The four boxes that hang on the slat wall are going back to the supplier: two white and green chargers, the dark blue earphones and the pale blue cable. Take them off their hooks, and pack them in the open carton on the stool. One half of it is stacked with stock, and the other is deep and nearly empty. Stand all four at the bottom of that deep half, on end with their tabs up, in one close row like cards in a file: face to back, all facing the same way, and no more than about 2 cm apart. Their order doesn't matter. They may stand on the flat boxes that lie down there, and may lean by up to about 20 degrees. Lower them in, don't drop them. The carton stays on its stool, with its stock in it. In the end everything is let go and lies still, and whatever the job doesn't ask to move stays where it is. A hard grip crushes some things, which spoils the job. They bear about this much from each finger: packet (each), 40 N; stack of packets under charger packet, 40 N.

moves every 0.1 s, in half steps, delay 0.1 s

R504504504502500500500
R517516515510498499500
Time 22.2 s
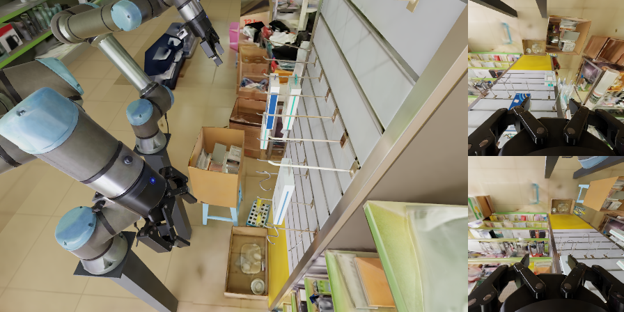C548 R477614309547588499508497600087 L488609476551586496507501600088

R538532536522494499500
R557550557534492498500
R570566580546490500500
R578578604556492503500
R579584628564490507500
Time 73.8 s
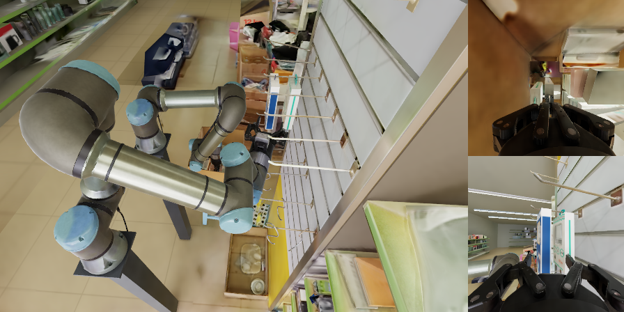C548 R533638423532490594595500468063 L472822500500600500515500599003

R508498530500500500493 L526512491
R506500530 L526512491
R503500528 L526512491
R503500528 L523512489
R504500530 L519514489
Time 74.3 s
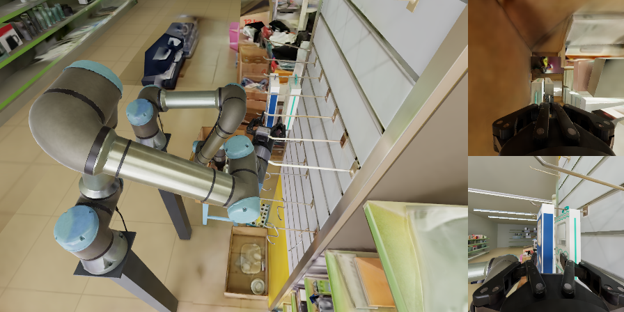C548 R534638429532490594595500468057 L477824498500600500515500599003

R504500530 L511518489
R504498530 L506522492
R501498518500500500460 L500522494
R499500510500500500460 L500522496
R494500502500500500460 L500516498
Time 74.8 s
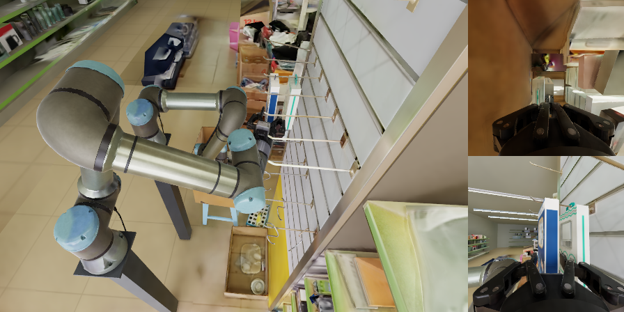C548 R535638435532490594595500468040 L478829496500600500515500599003

R492500502500500500460 L502510500
R492498500500500500473 L502504500
R494498500500500500474
R496498500500500500475 L500502500500500500514
R498498500500500500475 L500502500500500500510
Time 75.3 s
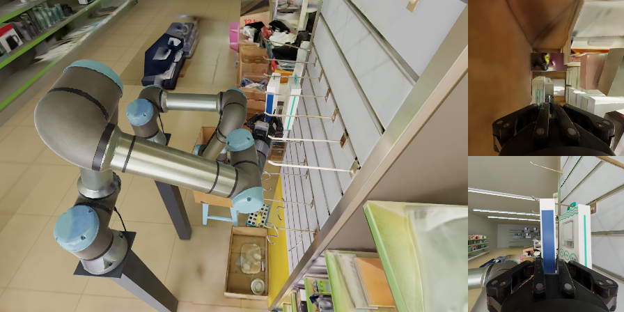C548 R534638435532490594595500468025 L479830496500600500515500599003

R488496501 L500500500500500500510
R478494503
R470494504 L500490500
R472496503 L500480500
R474496501 L500470500500500500505
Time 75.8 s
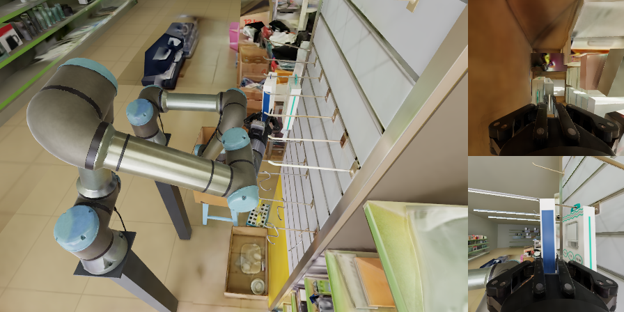C548 R529637435532490594595501468025 L478829496500600500515500599012

R474494501 L502470500500500500505
R476490501 L500470502500500500513
R478488501 L500472502500500500508
R478490501 L494474506500500500514
R476492501 L493476510500500500506
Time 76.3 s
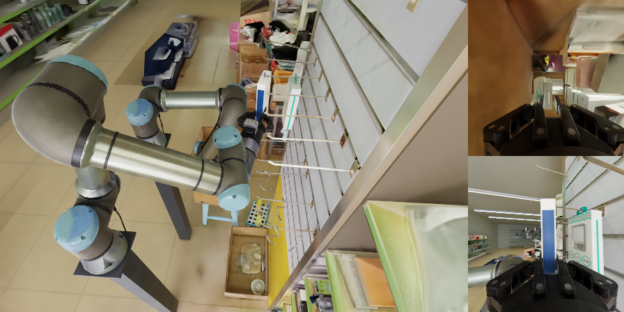C548 R524635435532490594595501468025 L478823496500600500515500599026

R472496501 L487478515500500500511
R474498501 L489480513500500500505
R482500501 L492486508
R484498501 L494488508500500498505
R482498501 L492486508500500498505
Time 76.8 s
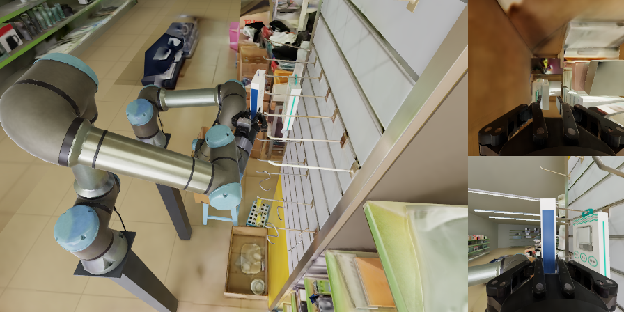C548 R519635435532490594595501468025 L476819499499600500516500599037

R480498501 L491486511
R484496503 L492488508500500500505
R486494503 L494488508500500500505
R486492503 L494488508
R488494501 L494488508
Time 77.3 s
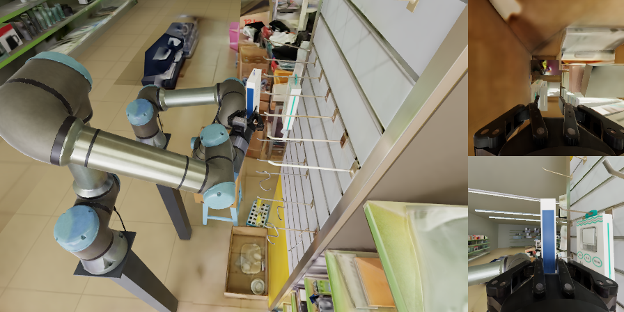C548 R516634436532490594595501468025 L473817500500600500516500599047

R484490501 L491486511500500500505
R480488501 L489482511500500500505
R476482501 L487480513500500500509
R478482501 L487480515500500498505
R486488501 L493486510500500498505
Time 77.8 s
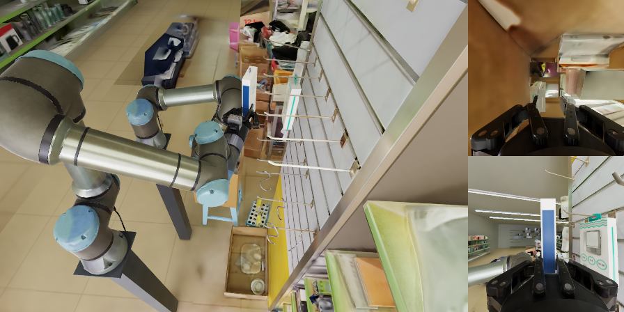C548 R511631436532490594595501468025 L471813503500600500516500599056

R494496500 L498494504
hold
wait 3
R498514498
R487552491500504500490
R473604479500508500490
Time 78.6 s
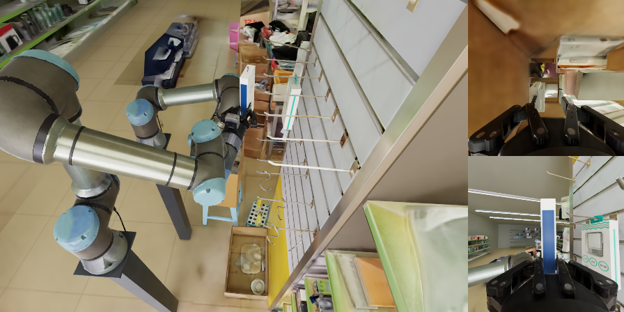C548 R510633436532490594595500468025 L470813503500600500516500599057

R452644468500512500490
R432660464500512500490
R414654462500512500490
R408632467500512500490
R417598474500510500490
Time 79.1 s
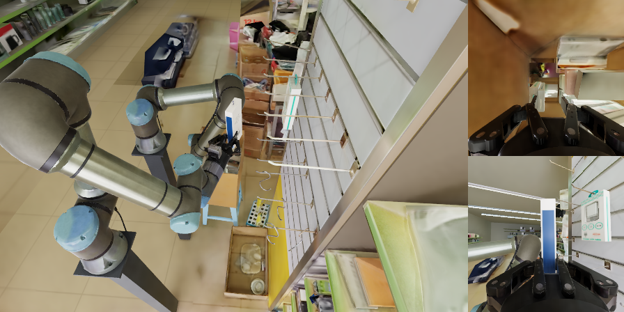C548 R494666428541489591591500459025 L470813503500600500516500599057

R443560485500506500490
R474526493
R494506498
hold
hold
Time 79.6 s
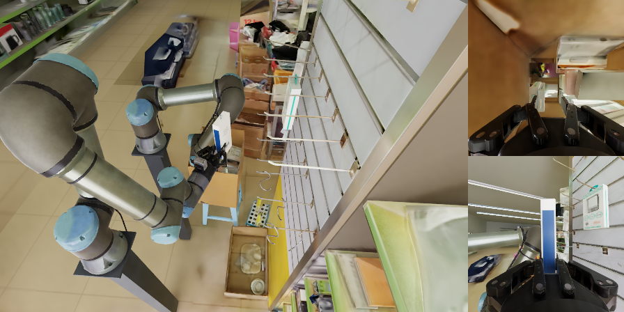C548 R487673426543489590590500457025 L470813503500600500516500599057

hold
L504496502
L516486501
L534470502500502500500
L552452503500504500500
L566432505500506500500
L576414506500506500500
L581396508500508500500
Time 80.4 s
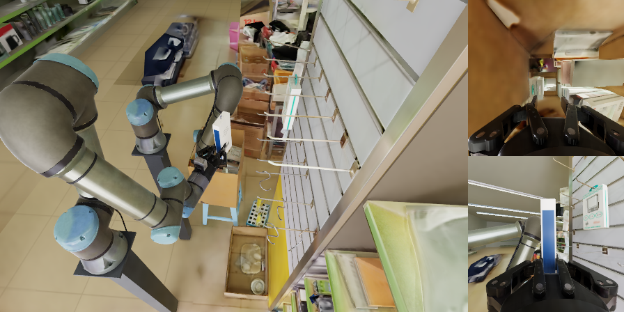C548 R487673426543489590590500457025 L481803504500600500518500598057

L581378508500508500500
L579358508500510500500
L570342506500508500500
L558328507500510500500
L542318508500510500500
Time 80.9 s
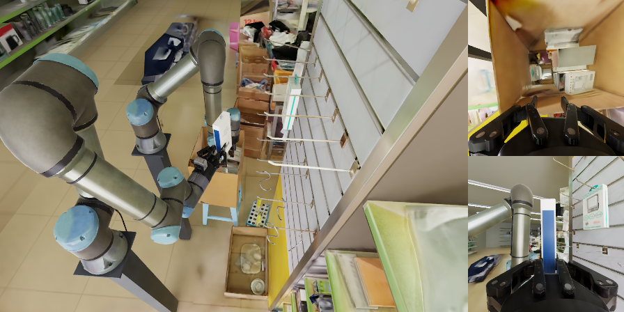C548 R487673426543489590590500457025 L500768505500600500525500597057

L524310507500512500500
L506310506500510500500
L488312505500510500500
L470318504500510500500
L454326502500510500500
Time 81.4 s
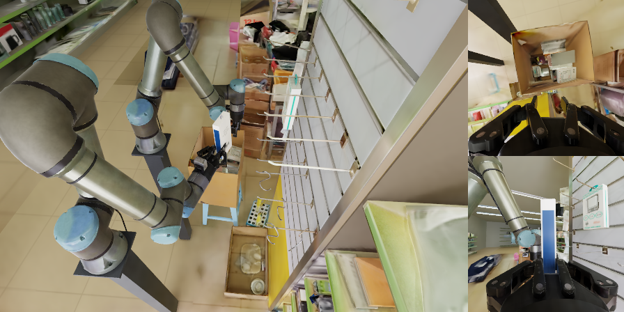C548 R487673426543489590590500457025 L501725506500600500534500594057

L442340501500508500500
L432356502500508500500
L428374500500508500500
L428392500500508500500
L432412500500506500500
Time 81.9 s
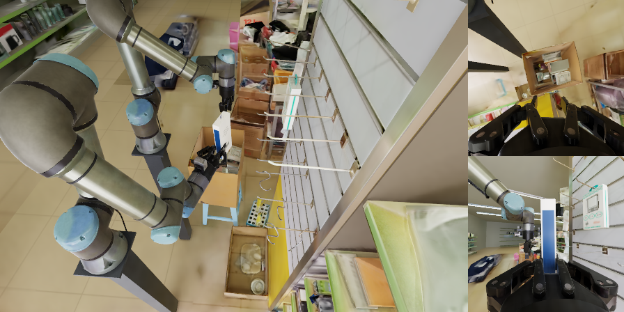C548 R487673426543489590590500457025 L487693506500600500540500592057

L442432499
L454454498500504500500
L472474499
L486490501
L496500502
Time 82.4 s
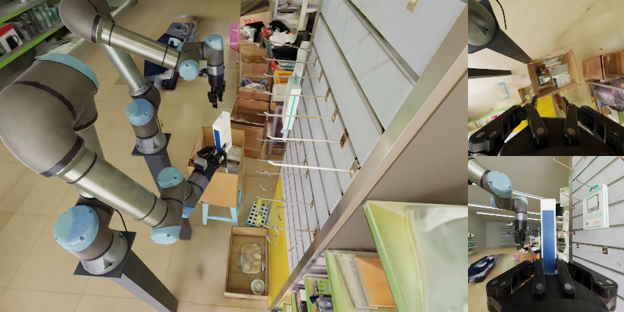C548 R487673426543489590590500457025 L478682506500600500542500591057

hold
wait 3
L508494492500506500500
L526476467500522500500
L550448427500548500500
L568422388502572500500
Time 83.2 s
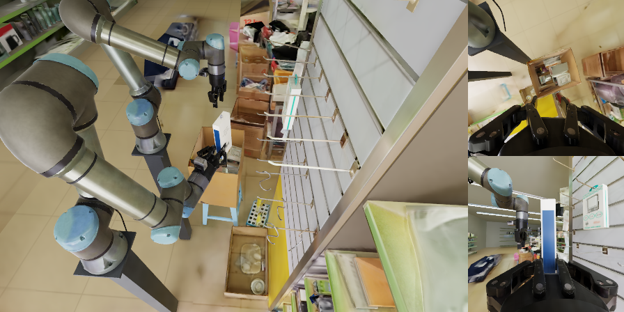C548 R487673426543489590590500457025 L480680503500600500550500587057

L574400352502590500500
L567384326500602500500
L548372307500610500500
L523368298500614500500
L500372306500610500500
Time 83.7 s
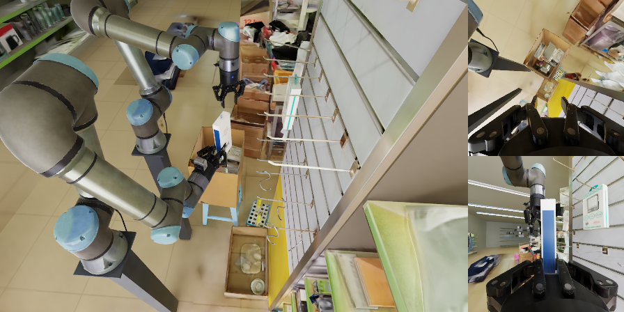C548 R487673426543489590590500457025 L494655466500600500596500529057

L481382325500602500500
L468400353500586500500
L464422388500568500500
L474450431500542500500
L486478471500520500500
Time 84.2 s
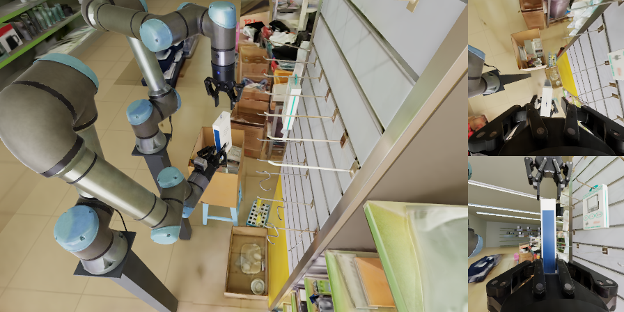C548 R487673426543489590590500457025 L490632432500600500592500461057

L498496494
hold
hold
hold
L496510498502500498488
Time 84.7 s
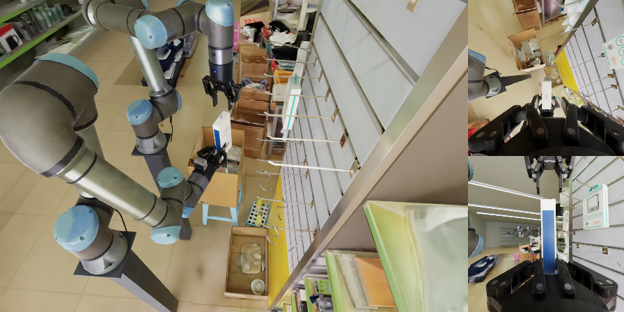C548 R487673426543489590590500457025 L489630430500600500590500456057

L494520496502500498488
L492528496502500496477
L492528496502500496488
L492530498502500496477
L494528498500500498488
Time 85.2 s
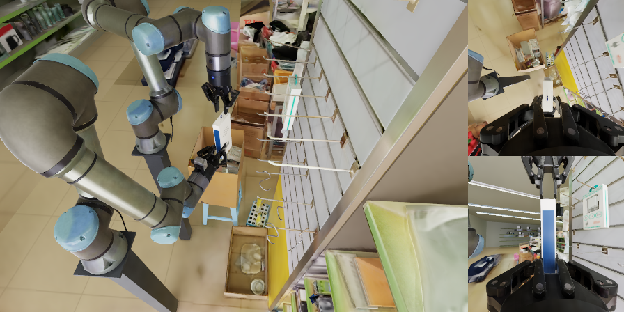C548 R487673426543489590590500457025 L487636429503600501590498456032

L498520500500500498489
L498518498500500500494
L500518500500500500494
L500520500500500500494
L500514500500500500485
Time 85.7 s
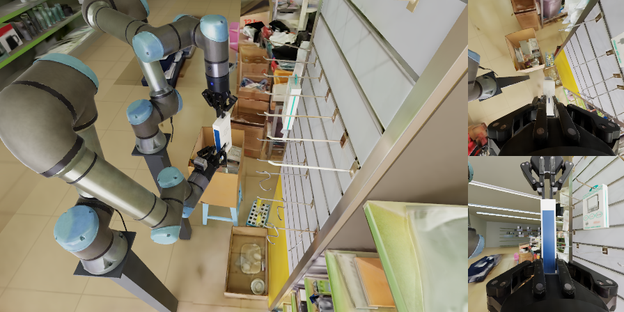C548 R487673426543489590590500457025 L487640429503600501590497456015

L498506500500500500485
L500500500500500500488
hold
hold
hold
R500500498500500500540
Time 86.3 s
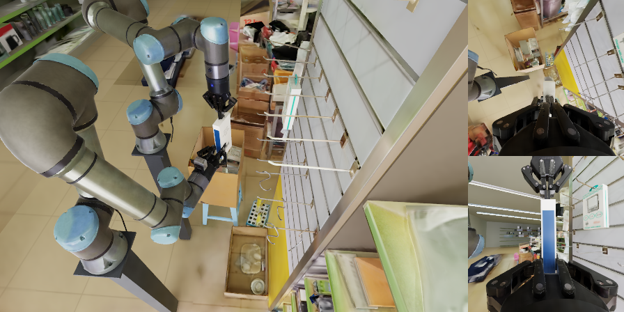C548 R487673426543489590590500457025 L487641429503600501590497456003

R500500498500500500540
R500498498500500500540 L500498500
R500498500500500502540
R496492494500500502533 L500490500
R495486488500500500520 L500482500
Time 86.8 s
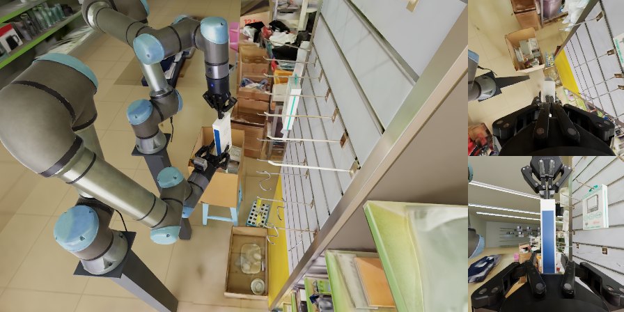C548 R487673426543490590590500457073 L487641429503600501590498456003

R493478482500500498507 L500472500
R491478482 L500470500
R491476482 L500470500
R491478482 L500470500
R495486488 L500482500
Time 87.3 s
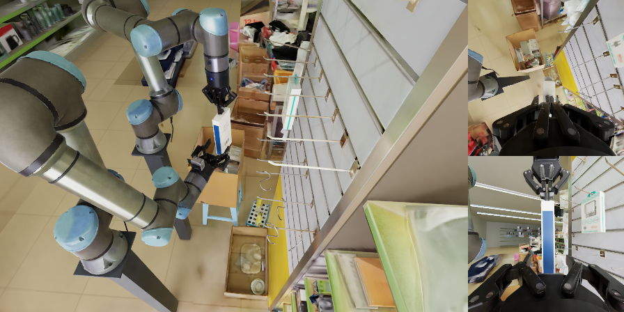C548 R485668422543489590590500457080 L487634429503600501590498456003

R498494494 L500492500
R500500500
hold
L504506500500496500498
L512522505500490500498
L527546513500482500498
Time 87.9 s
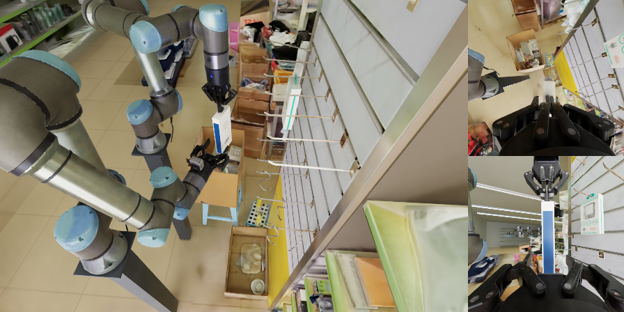C548 R484667421543489590590500457080 L488634429503600501591497458003

L541572524500472500498
L552596533500464500498
L559616547500454500498
L557634563498448502498
L554650581498442502498
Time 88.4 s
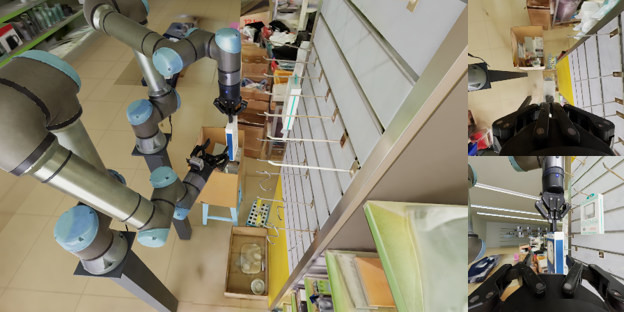C548 R484667421543489590590500457080 L499656437503600501599497487003

L543662598498438502498
L528670615500432500498
L509672628500430500498
L487670637498428500498
L465664640498428502498
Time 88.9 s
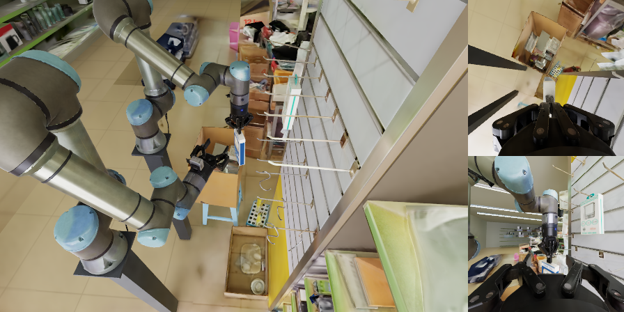C548 R485667421543489590590500457080 L505694463502600502592497538003

L443656639498426502498
L423644634498428502498
L406628625498430500498
L394610612498434500498
L389594596500438500498
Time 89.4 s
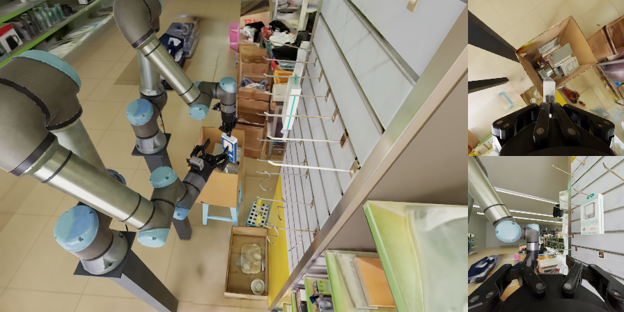C548 R485667421543489590590500457080 L487726493501600501557499582003

L390578580498444502498
L395562566498450502498
L407546551498456500498
L420534536500464500498
L439522525500474500498
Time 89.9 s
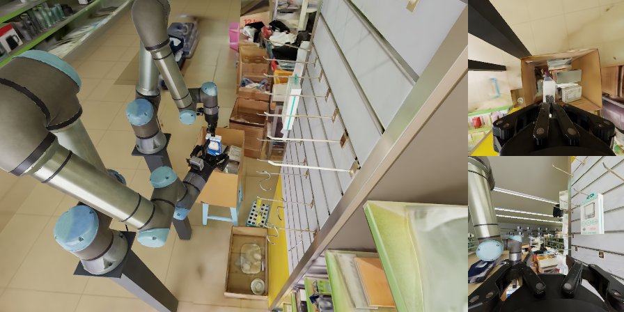C548 R485667421543489590590500457080 L465739507500600500522500597003

L463514514500484502498
L484506507500494500498
L496502502
hold
hold
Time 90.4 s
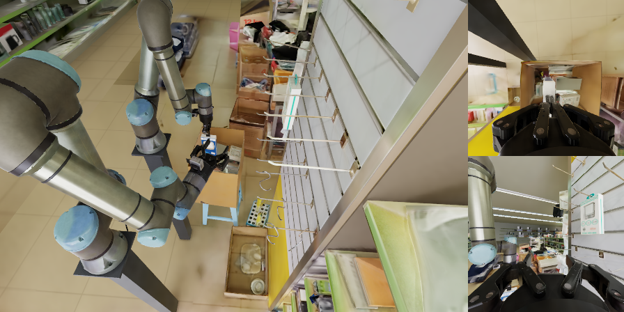C548 R485667421543489590590500457080 L460741509500600500516500599003

hold
L502504500
L514514499
L530530500
L546548502
L556568503
L562588503
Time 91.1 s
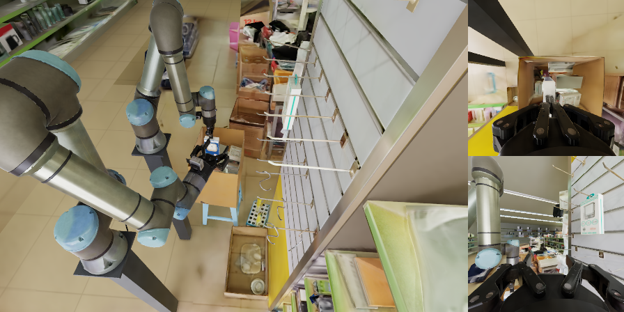C548 R485667421543489590590500457080 L467749510500600500516500599003

L562608501
L556626499
L544642498
L532652494
L516658493
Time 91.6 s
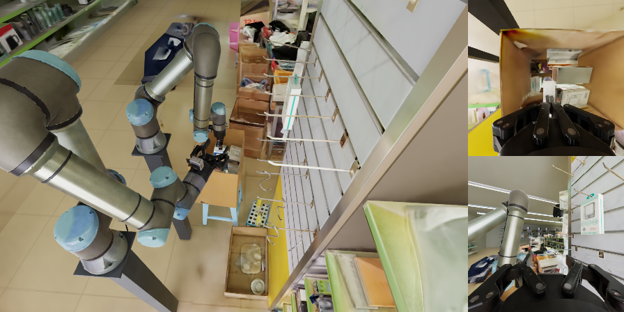C548 R485667421543489590590500457080 L479777510500600500516500599003

L500658492
L484654493
L474642491
L467626490
L466604492
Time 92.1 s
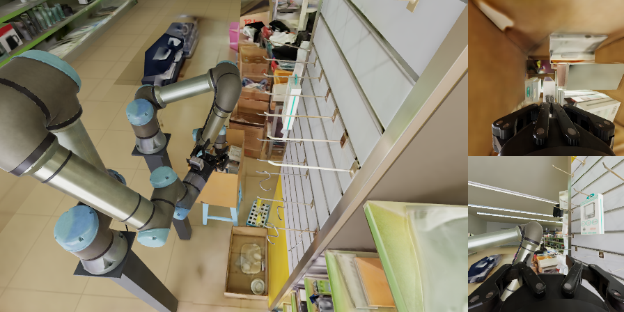C548 R485667421543489590590500457080 L476811508500600500516500599003

L470578494
L480546497
L492520496
L498504498
hold
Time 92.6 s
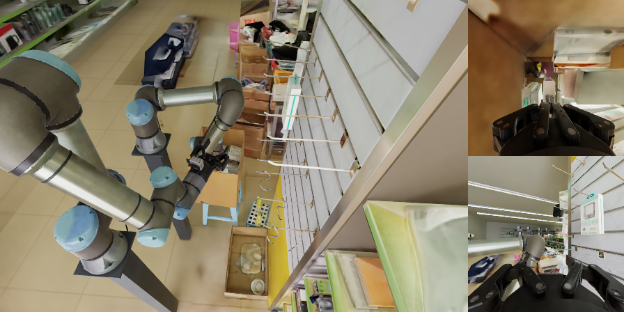C548 R485667421543489590590500457080 L472821507500600500516500599003

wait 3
R510496499
R538486498
R578470498502498500500
R618456496504496500500
R644444494506494500500
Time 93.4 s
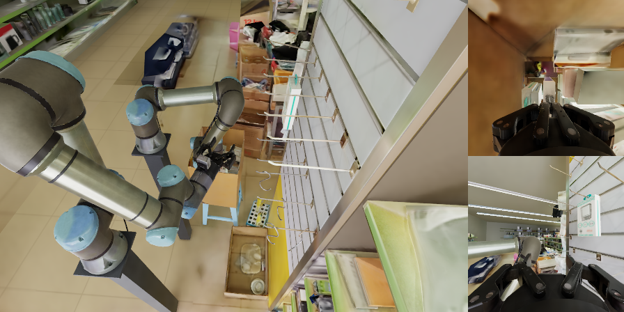C548 R496662421542488590591500457080 L472821507500600500516500599003

R662436495504494498500
R668430495504494498500
R666428497504494498500
R656430498506494500500
R636436499504494500500
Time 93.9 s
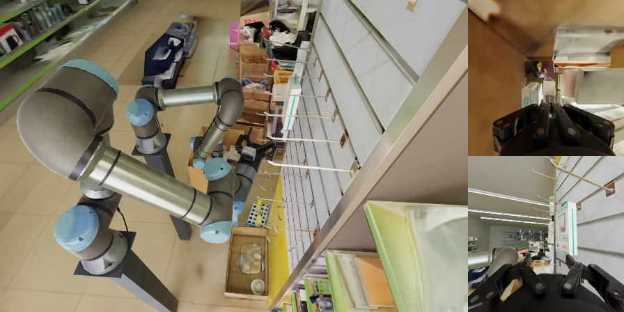C548 R534646420538484591592500462080 L472821507500600500516500599003

R614444500
R586458499502496500500
R554474501
R522490501
R504498500
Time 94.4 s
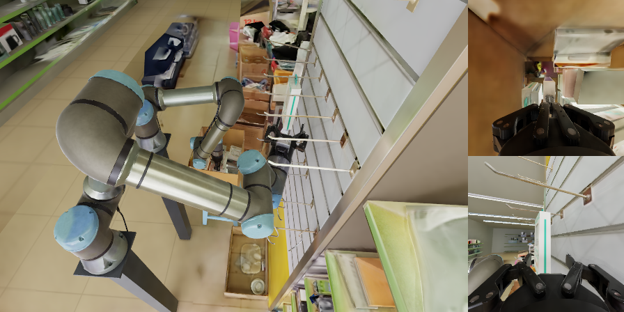C548 R552638420535483592593500464080 L472821507500600500516500599003

hold
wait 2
R501500510500500500492 L510506497
R501498520500500500492 L518510493
R504496530500500500492 L526512491
R504496530 L526512491
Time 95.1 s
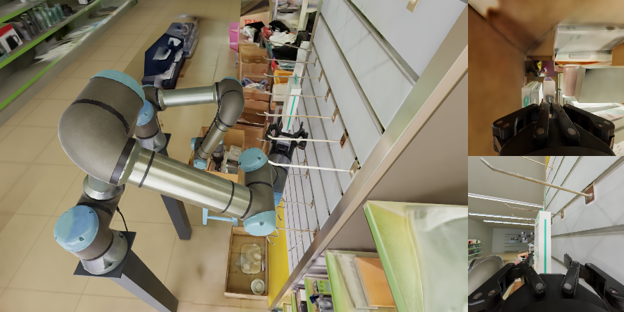C548 R552637423535483592593500464072 L474822506500600500516500599003

R504498530 L526512491
R501500528 L526512491
R503500528 L522514491
R503500528 L522516491
R504500530 L513520489
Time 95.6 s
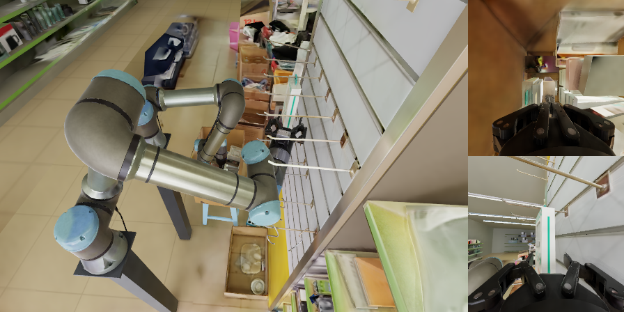C548 R552637428535483592593500464072 L478825504500600500516500599003

R502502530 L507522490
R499500520500500500460 L502522494
R496500508500500500460 L502520496
R494500502500500500460 L502514498
R492498502500500500460 L502510500
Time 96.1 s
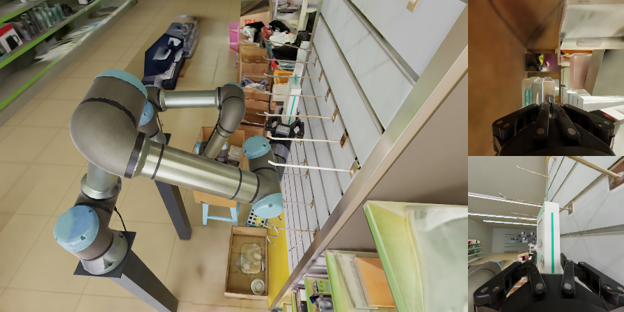C548 R552638433535483592593501464039 L479830503500600500516500599003

R492498502500500498461 L504504500
R492496502500500498468 L502504500
R494498500500500498470 L502502500500498500514
R496496500500500500470 L502502502500500500510
R488496501500500500471 L502500502500500500509
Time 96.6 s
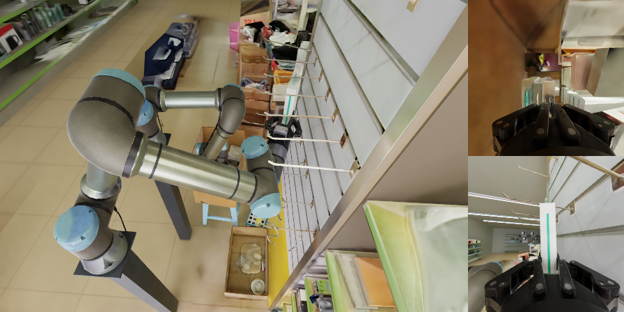C548 R551638433535483592593500464029 L480831503500600500516500599009

R478494501
R470494502 L502488500
R470494504 L502478500
R470496504 L500470500500500500506
R470496504 L500470500500500500506
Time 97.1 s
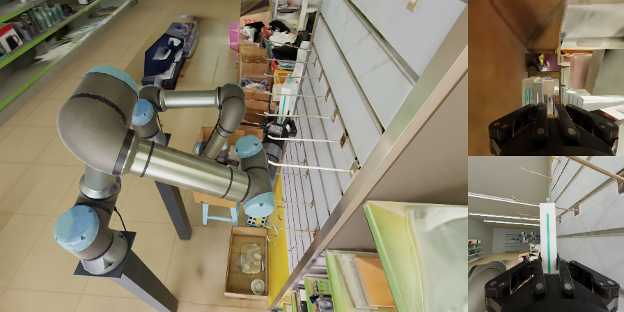C548 R545637433535483592593500464029 L480828503500600500516500599013

R470496502 L500470500500500500513
R472496501 L500470500500500500507
R472496501 L498472500500500500510
R470496504 L494472500
R470496504 L492472500500500500507
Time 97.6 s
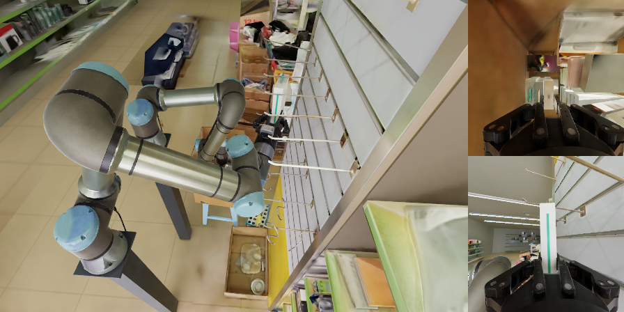C548 R539637434535483592593500464029 L479822503500600500516500599029

R470498504 L492470502
R470498502 L494470502500500500505
R470498502 L494472502
R470496502 L492472500500500498505
R472496501 L492472500
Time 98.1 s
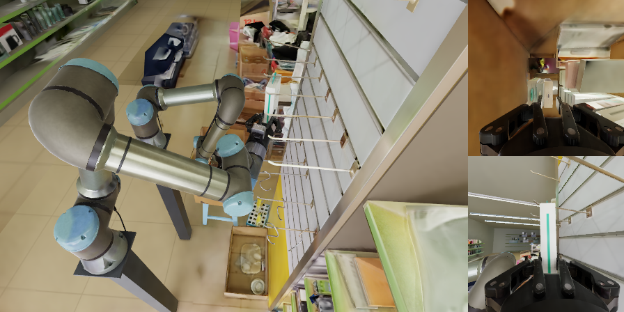C548 R532637434535483592593500464029 L477816503500600500516500599035

R470496502 L492470500500500500505
R470496502 L494472502
R472492503 L490472503500500500505
R476490503 L490472503
R478488501 L492470500500500500506
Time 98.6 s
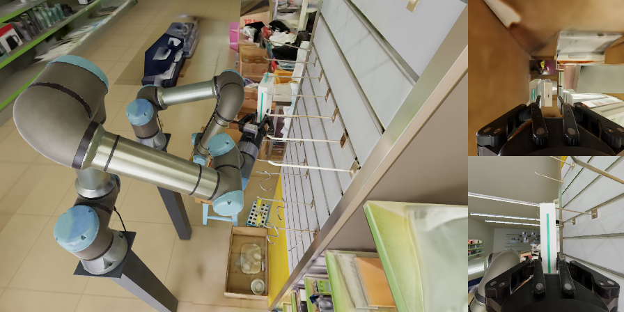C548 R526636434535483592593500464029 L475809503500600500515500599042

R478488501 L494472500
R486490501 L494482500
R484494501 L494484502
R482496501 L496484502
R480496501 L496480502
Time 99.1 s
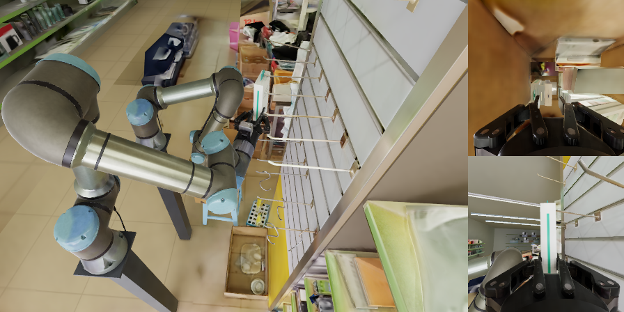C548 R522635434535483592593500464029 L473805503499600500515500599046

R484494503 L496482500500500498505
R486494503 L496482500500500498505
R484492503 L496484500500500500505
R486494501 L496486502
R484488501 L494482502
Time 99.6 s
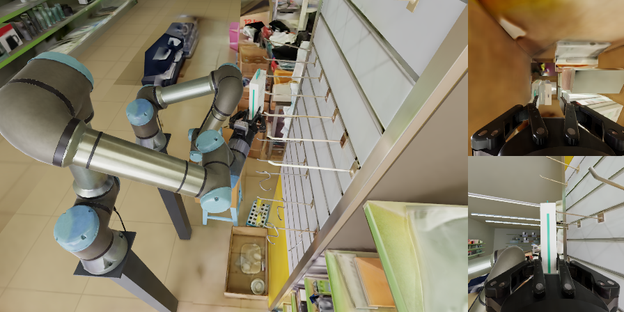C548 R518633435535483592593500464029 L472801503500600500515500599051

R480484501 L492478502
R476480501 L492472500500500498505
R476482501 L492472500500500498505
R484488503 L494480500500500500505
R492494502 L500490502
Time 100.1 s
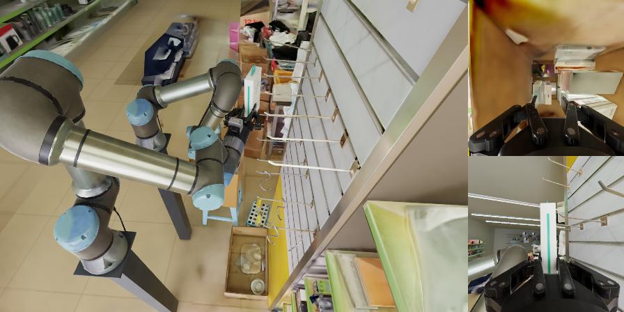C548 R514630435535483592593500464029 L470796503500600500515500599057

hold
hold
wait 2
R500510500
R498542500
R494586500500502500490
